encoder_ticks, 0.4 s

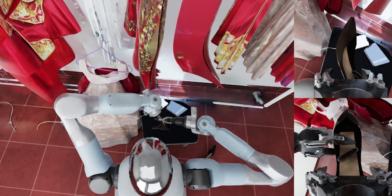R joints -60 4 13 132 131 -31 -3, 325 -56 709, 24 89 -40, 26 -45 -85, 104. L joints 105 73 -94 -113 152 -14 -62, 375 -29 714, 22 -6 -97, 33 -94 13, 72. Camera 2 5 1747, 41 0 -91, -2 -100 -1
1368,2091,2192,3548,3540,1694,2015,104,3247,2878,978,758,3774,1884,1348,72

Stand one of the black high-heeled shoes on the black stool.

1372,2102,2193,3547,3536,1689,2023,52,3247,2878,978,757,3774,1884,1348,32
